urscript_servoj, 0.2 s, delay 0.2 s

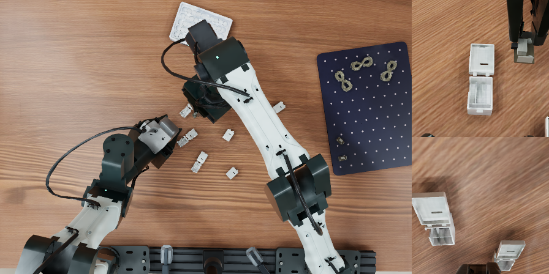R joints 32 147 131 -85 -23 75, 354 41 56, -34 28 -90, -71 -70 5, 10. L joints -13 98 19 41 25 17, 319 107 40, 61 -55 -56, -67 -74 0, 33. Camera 294 17 894, 0 1 -100, 2 -100 -1
servoj([0.5548, 2.5583, 2.2907, -1.4818, -0.4084, 1.3097]) # right
rq_move(228) # right
servoj([-0.2330, 1.7098, 0.3309, 0.7230, 0.4394, 0.2899]) # left
rq_move(165) # left

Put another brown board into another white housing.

servoj([0.5804, 2.6227, 2.3865, -1.4906, -0.3998, 1.2819]) # right
rq_move(239) # right
servoj([-0.2606, 1.7923, 0.3640, 0.7665, 0.4226, 0.2731]) # left
rq_move(166) # left
